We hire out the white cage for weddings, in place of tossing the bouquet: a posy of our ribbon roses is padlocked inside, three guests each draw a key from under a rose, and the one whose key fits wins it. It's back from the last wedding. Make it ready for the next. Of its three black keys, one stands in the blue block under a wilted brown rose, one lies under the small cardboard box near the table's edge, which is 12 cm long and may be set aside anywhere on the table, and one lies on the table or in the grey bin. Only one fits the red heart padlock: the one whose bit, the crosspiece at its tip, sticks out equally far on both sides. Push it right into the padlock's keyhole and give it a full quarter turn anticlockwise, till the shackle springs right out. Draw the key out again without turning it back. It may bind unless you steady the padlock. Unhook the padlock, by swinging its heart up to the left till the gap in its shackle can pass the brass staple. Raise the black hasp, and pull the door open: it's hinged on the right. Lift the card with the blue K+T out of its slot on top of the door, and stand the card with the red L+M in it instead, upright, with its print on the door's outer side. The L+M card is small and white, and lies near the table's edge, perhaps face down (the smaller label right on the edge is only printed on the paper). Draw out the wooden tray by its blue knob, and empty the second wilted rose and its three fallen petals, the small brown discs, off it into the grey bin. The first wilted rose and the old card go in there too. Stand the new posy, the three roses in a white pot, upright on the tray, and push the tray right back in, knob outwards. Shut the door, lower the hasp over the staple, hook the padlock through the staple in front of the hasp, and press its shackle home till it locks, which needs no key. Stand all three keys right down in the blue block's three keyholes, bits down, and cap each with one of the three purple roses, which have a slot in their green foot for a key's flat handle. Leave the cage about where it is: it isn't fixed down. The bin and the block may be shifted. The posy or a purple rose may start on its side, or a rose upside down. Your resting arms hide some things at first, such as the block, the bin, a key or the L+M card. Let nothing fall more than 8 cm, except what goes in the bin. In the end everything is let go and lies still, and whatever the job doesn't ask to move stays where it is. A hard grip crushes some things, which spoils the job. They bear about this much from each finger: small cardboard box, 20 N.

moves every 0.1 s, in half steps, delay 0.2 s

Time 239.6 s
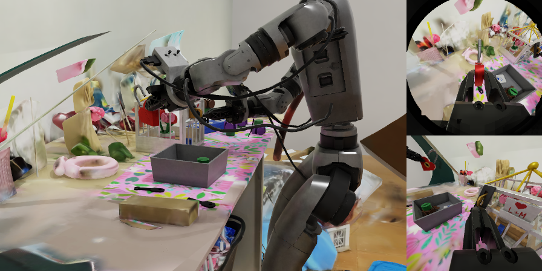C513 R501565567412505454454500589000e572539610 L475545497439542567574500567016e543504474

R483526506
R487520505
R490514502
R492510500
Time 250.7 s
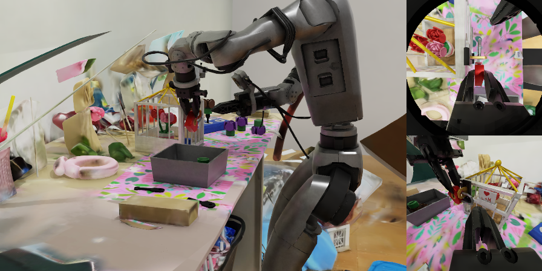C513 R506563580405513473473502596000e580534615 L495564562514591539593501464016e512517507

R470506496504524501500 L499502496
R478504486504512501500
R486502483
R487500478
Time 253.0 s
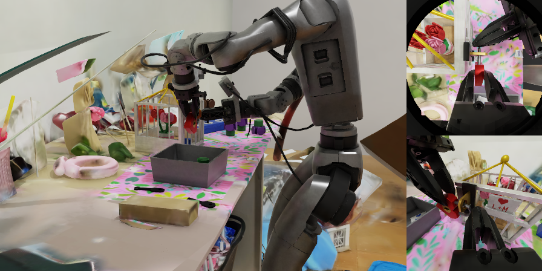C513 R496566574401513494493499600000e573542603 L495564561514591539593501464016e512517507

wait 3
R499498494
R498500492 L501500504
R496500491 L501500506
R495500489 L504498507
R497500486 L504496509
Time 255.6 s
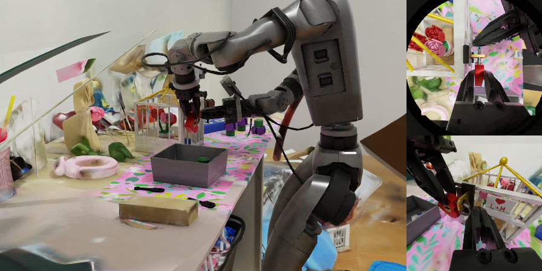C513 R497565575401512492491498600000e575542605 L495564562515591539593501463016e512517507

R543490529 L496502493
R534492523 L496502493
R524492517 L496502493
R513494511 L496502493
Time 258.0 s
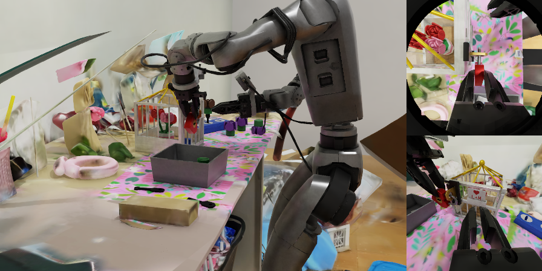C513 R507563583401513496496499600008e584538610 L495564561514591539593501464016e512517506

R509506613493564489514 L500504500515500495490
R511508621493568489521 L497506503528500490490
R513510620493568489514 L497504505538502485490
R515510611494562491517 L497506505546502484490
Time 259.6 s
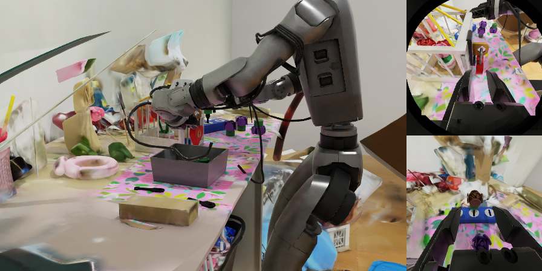C513 R512566628436525572574499567057e583540608 L494569561531547583593500465027e519531507

L506504501
L507504503
L507504503
L507504503
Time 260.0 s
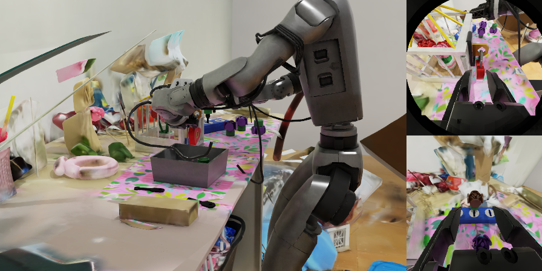C513 R512566628436525572574499567057e583540608 L494569561531547583594500465027e519531507

L507504503
L507504503
L507502503
L507502503
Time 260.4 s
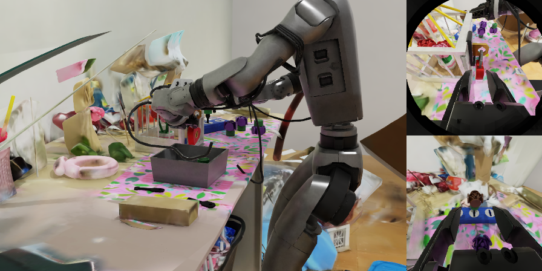C513 R512566628436525572575499567057e582540608 L494569561531547583594500465027e519531507

L507502503
L504502501
L504502501
L504502499
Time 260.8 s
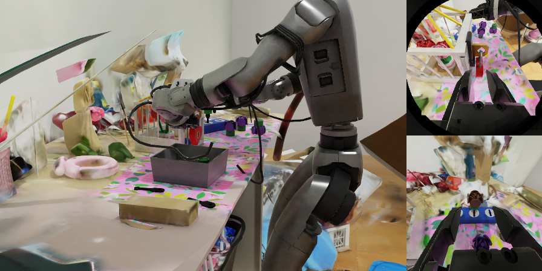C513 R512566628436526572575499567057e582540608 L495569562531547583593500464027e520531507

L504502499
L504502501
L504502501
L504502499
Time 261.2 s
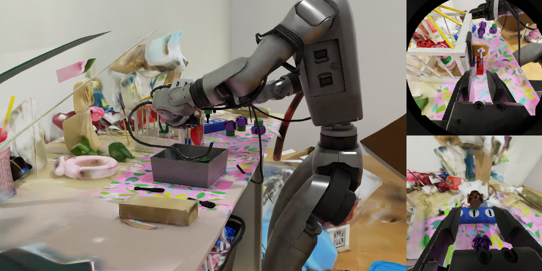C513 R512566628436526572575499567057e582540608 L495569562531547583593500465027e520531507

L504502499
L504502501
L504502501
R490504510498498500500 L504502501
R482508518 L504502499
R470514531496498499500 L504502499
R466516540495500497500 L504502499
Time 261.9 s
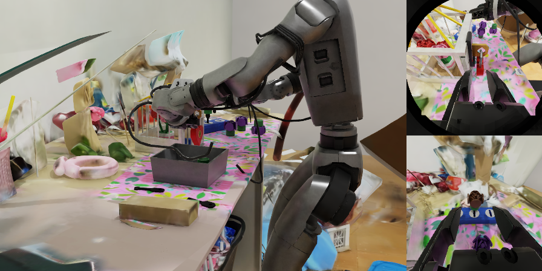C513 R511566629435526572574499567057e582540608 L495569562531547583594500465027e520531507

R471516535 L504502501
R482514529 L504502501
R488512519 L504502499
R491506516
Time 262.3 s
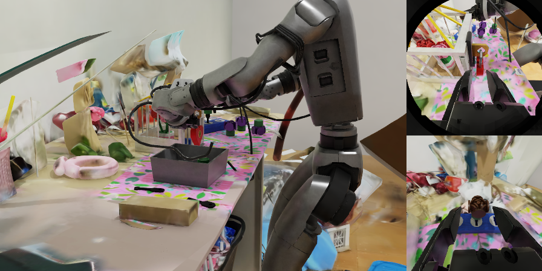C513 R506568634435528571574500568057e577540609 L495569562531547583593500464027e520531507

R494502510500500502494
R497500507500500502494
R498498502500500502488
R498496502500500502488
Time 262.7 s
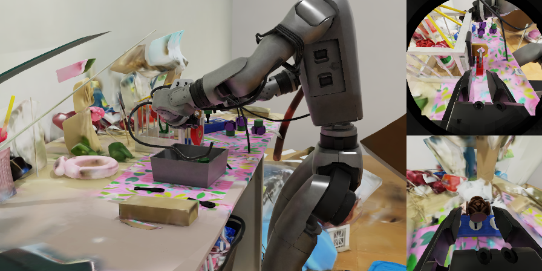C513 R504570636436529571574500567055e575540609 L495569562531547583593500464027e520531507

R498496500500500502488
R498496502500500502488
R498496500500500502488
R498496502500500502488
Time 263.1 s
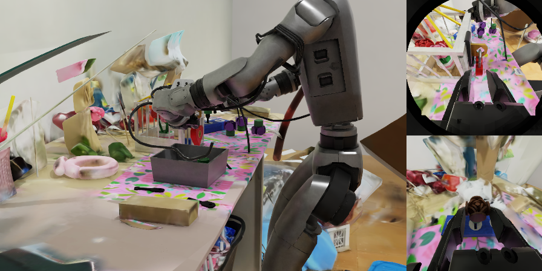C513 R504570636436529571574500567038e575540609 L495569562532547583593500464027e520531507

R498496502500500502494
R498496502500500502494
R498496502500500502494
R498498502500500500504
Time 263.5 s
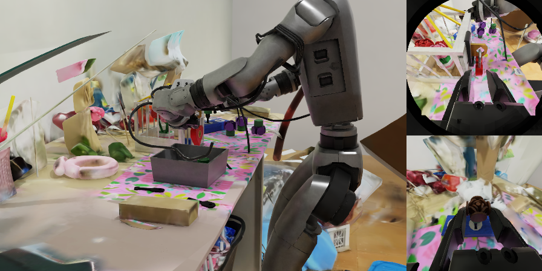C513 R504570636435529571574500567037e575540609 L495569562532547583593499464027e520531507

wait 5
R498488500 L498496490
R500478500 L496490480
R500468500 L489484461501496496500
R500466500 L485480450501490494500
R507460476498494498500 L477484423501470487500
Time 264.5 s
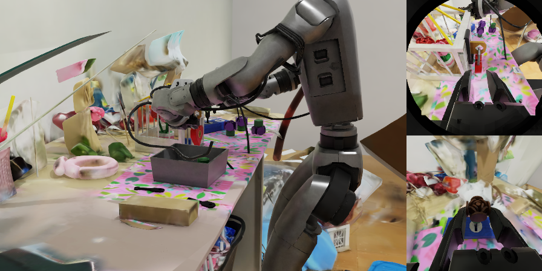C513 R504567637435528570574500568037e576539610 L495568559532547582593499464027e520530505

R512450454498486498500 L470490402500452484500
R515448413495468497500 L464490395505438485500
R515452384492456494500 L461486398508434488500
R514460364492446492500 L461486400508432492500
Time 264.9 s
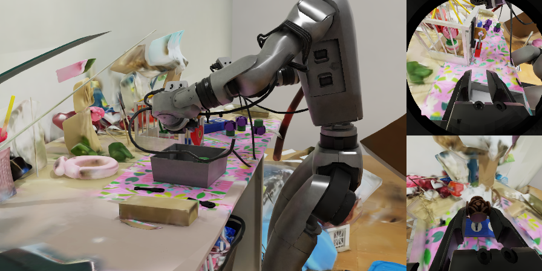C513 R505560632432529567570500571037e579537613 L491568544519547586598490484027e524528495

R513464360492442492500 L461484400509430496500
R513474358492438492500 L464488404508430500500
R513478358490438492500 L466488405509430502500
R510486354490434490500 L470496410505430503505
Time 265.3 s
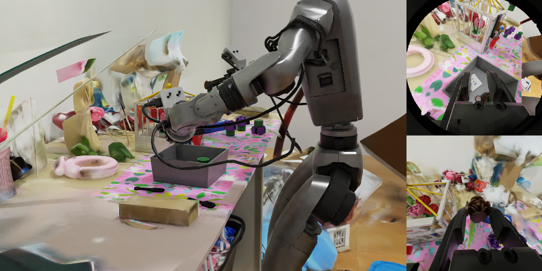C513 R507552611416534542545501589037e582533616 L487568525486545588595483524027e534526484

R510490352490432490500 L472500410503430505505
R506504353492428490500 L477512415497430507505
R503512352492428490500 L482522418491430506500
R496522353492430492500 L489532431485438505500
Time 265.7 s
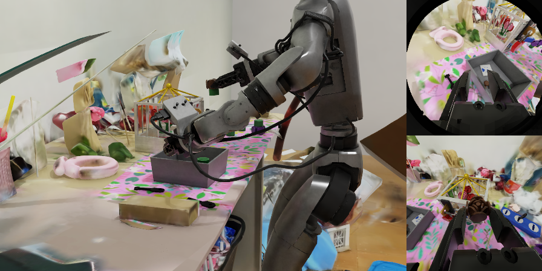C513 R507548587408538505507504600037e578533617 L484571510451544575577481561031e543523478

R492532356492430492500 L495540444481444506500
R482542365495434495500 L502544463477458505500
R475546370497436497500 L508546474474470504500
R464552377502442502500 L511538485478482503500e518522508
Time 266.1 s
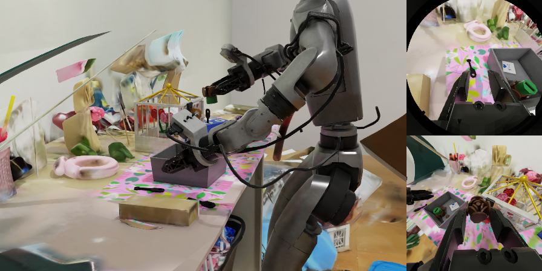C513 R505549564414539469470509595037e569535615 L483576500429547552552487584033e549524477

R457556383503444505500 L512530489484488502500
R452558396506452507500 L508514490488496501500
R449556411508460510500 L504506489492498500500
R454550432508472510500 L504504491
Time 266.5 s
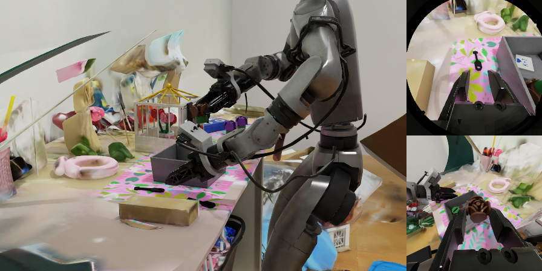C513 R499556541432538438436510577037e555536606 L484583498421550536540497592033e552528478

R458544450508480510500 L504502491
R469530470506488509500 L505502493
R479518478504492507500 L505502493
R489508488501496504524 L504502491
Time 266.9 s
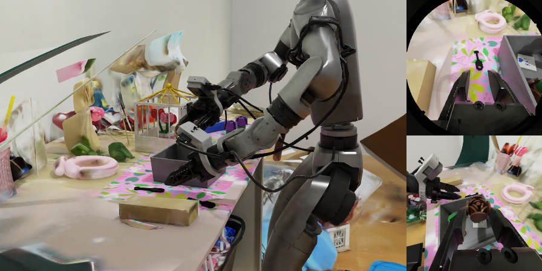C513 R490566527443538427422503562037e546535593 L484583497421551534539499592033e552528478

R497498488499496504524 L506504490
R500494492498498502515 L506504490
R500494490 L504504491
R502494489 L504502491
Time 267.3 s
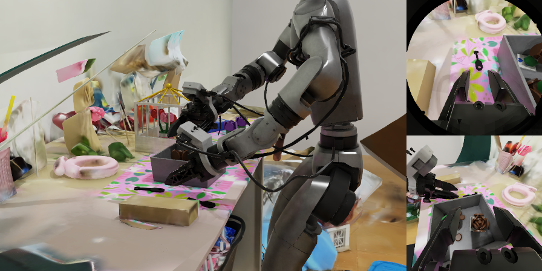C513 R487568526444538427421501561059e544535590 L484583497421551534539499592033e552528478

R502494491 L504502491
R502492489 L504502491
R502494491 L504502491
R500496492 L504502491
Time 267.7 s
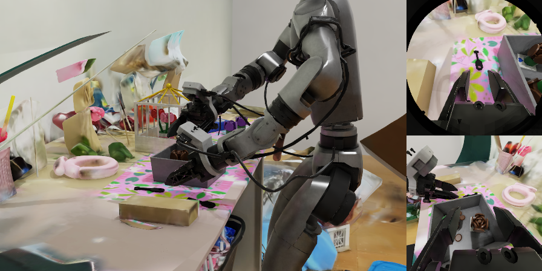C513 R487568526444538426421501561059e544535589 L484583497421551534539499592033e552528478

R500496492 L504504491
R500496492 L504504491
R502492489 L505502493
R502492489 L505502495
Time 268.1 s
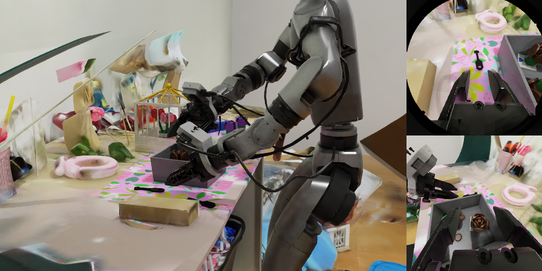C513 R487569526444539427421501561059e544535589 L484583497421551534539499592033e552528478

R502492489 L503502495
R502492489 L501500496
R502492489 L501500496
R502492489 L501500496
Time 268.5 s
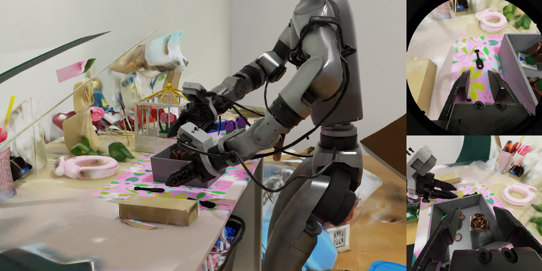C513 R487569527444539427421501561059e544535589 L484583497421551534539499592033e552528478

R500494492 L501500496
R501494496 L501500496
R500496498 L503502495
L503502497
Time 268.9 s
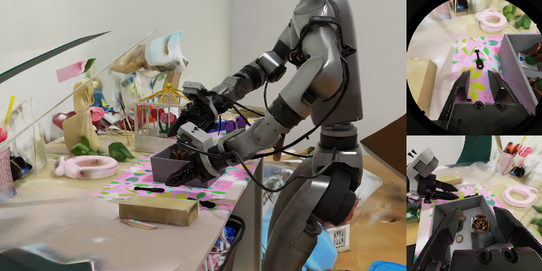C513 R488568525444538426420501561059e544535589 L484583497421551534539499592033e552528478

L503502495
L503502495
R506494509503502497500 L501502496
R514488515507502496500 L501500496
R537470535512504489500 L501500496
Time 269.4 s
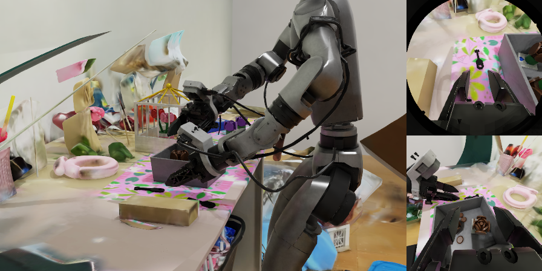C513 R488567525444538426420501560059e544534590 L484583497421551534539499592033e552528478

R554460549516508482500 L502500498
R568452573520510479500
R572450582520508479500
R569456597519508483500 L503502497
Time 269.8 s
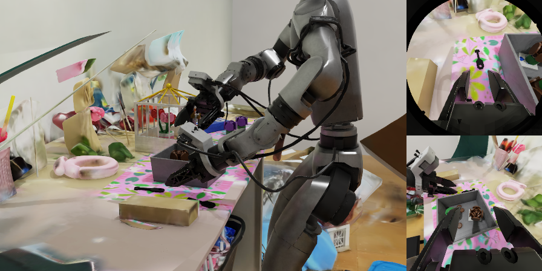C513 R493563534443547433423498564059e546533599 L484583497421551534539499592033e552528478

R564460602517508486500 L503502497
R557468608516510488500
R552470611514510491500
R546480615514510491505
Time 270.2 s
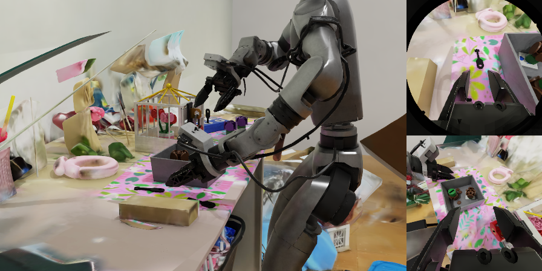C513 R503555552444560443427496568059e552528613 L484583497421552534539500592033e552528478

R541484618513510493505
R533492618513510493505
R525494619511510495500
R513500622511508495500
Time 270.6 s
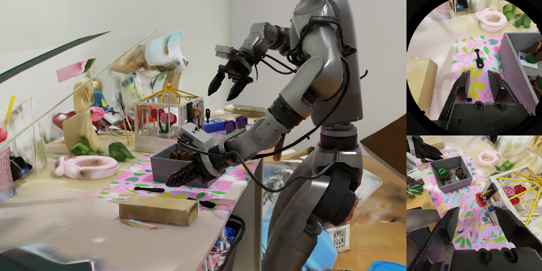C513 R512553574445569454431493572064e564518626 L485583496421552533539500592033e552528478

R506506628514508497500
R498514630517508494500
R499520631519510492500
R497530634522510487500
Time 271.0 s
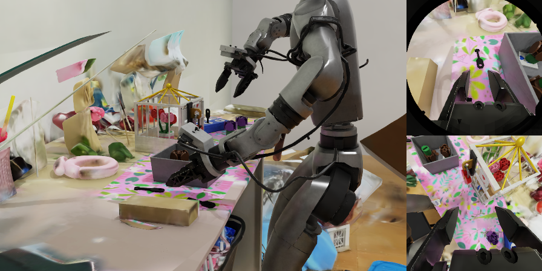C513 R516555592447575461434492575065e576507631 L485583496421552533539500592033e552528478

R501540639525510482500
R501550639530508477505
R503558639530508471505
R505560630532508468500
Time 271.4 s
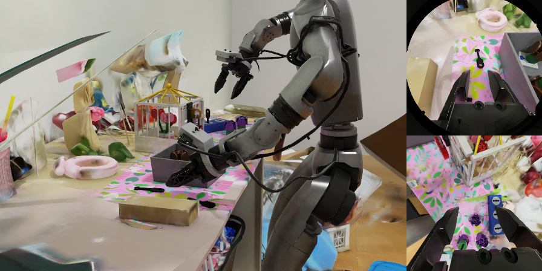C513 R516559612451582470436489576065e579502631 L485584496421552533539500592033e552528478

R512562624533508464500
R515558603531508466500
R513552585528506469500
R515536564521506477500
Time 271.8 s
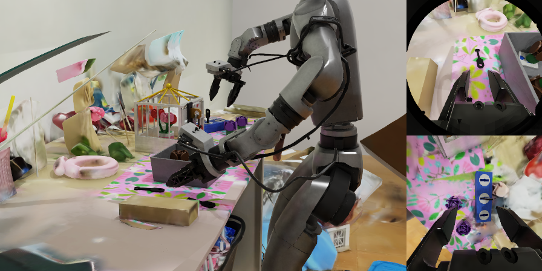C513 R514569632466593486434487574070e570509630 L485584496421552533539500592033e552528478

R513524550516506482500
R512510536510506490500
R509504523505504495500
R508500519
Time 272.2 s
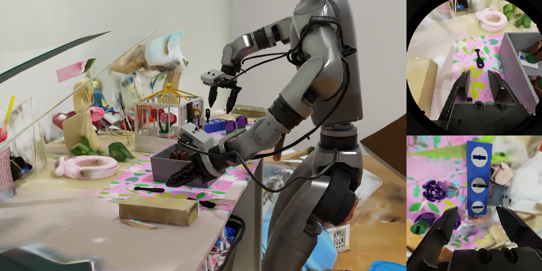C513 R514575640477597495433488573070e564512628 L485584496421552533539500592033e552528478

R505498515
R506498517
R505498515
R505498513
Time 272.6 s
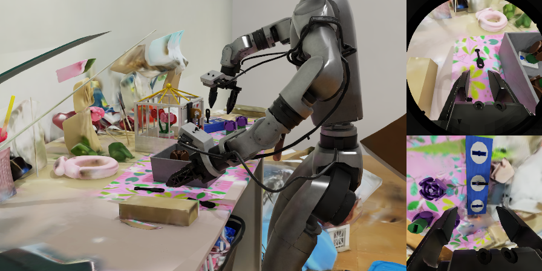C513 R514576641479598496433488573070e563512628 L485584496421552533539500592033e552528478

R505498513
R505498513
R505498513
R505498513
R505498513
R505498515
R505498513
R505498511
R504498507
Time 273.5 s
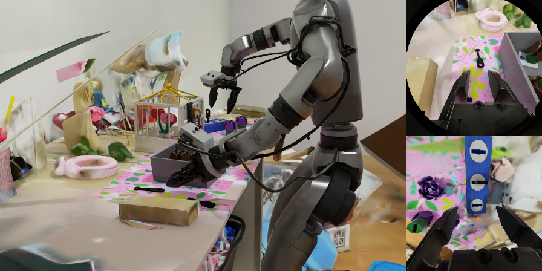C513 R514576641479598496433488573070e563512628 L485584496421552533539500592033e552528478

R504498507
R504498507
R504498507
R504498509
R504498509
R504498509
R504498509
R504498509
R504498509
R502512510500502498500
R498526509499502496500
R496544509497502495500
R496554509496500493500
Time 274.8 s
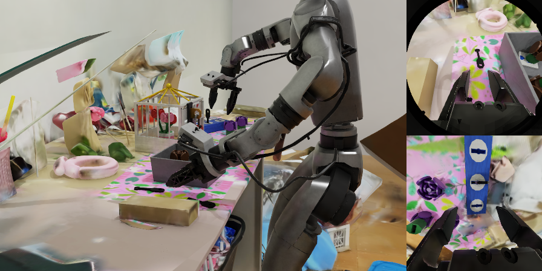C513 R514576641479598496433488573070e563513628 L485584496421552533539500592033e552528478

R498548511497500495496
R505538513
R505524513
R504518509
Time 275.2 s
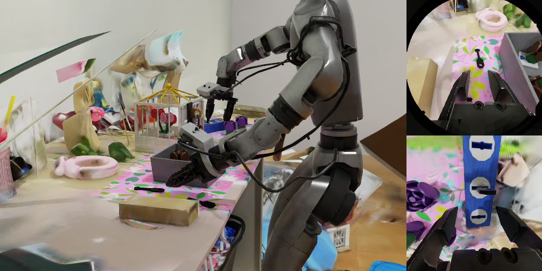C513 R512586641481598492433493574068e556519623 L485584496421552533539500592033e552528478

R504508507
R506502507
R504500507
R506500509
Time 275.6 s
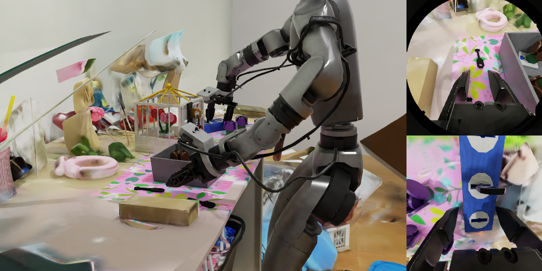C513 R512588641481598492433493574067e553521621 L485584496421552533539500592033e552528478

R506500509
R503500505
R506500507
R506500507
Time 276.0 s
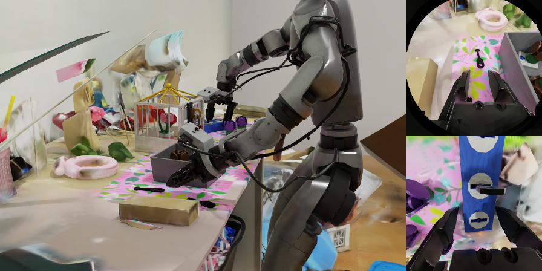C513 R512588641481598493433493574067e553521621 L485584496421552533539500592033e552528478

R503498505
R506500507
R506500507
R506500507
R506500507
R506500507502502498460
R506500507502502498460
R506500507502502498460
R505500505502500498460
R505500505502500498460
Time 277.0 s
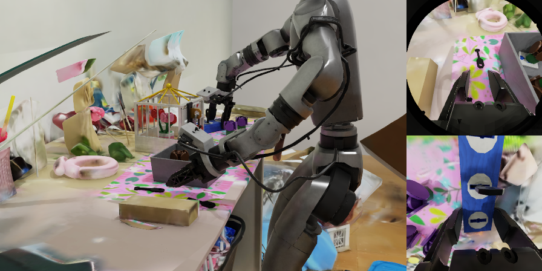C513 R512588641481598493433493574049e553521621 L485584496421552533539500592033e552528478

R505500505502500498460
R505500505
R505500505
R503500505
R503500505
R503500505
